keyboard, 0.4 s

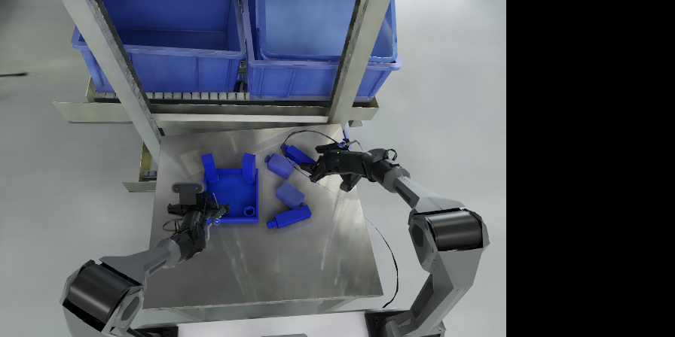R 158 793 482, -54 67 51, 67 -1 74, 60. L -159 820 376, 0 59 80, -100 0 1, 6. Camera 849, -2 87 49, 100 2 0

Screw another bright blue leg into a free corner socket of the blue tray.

L> x6
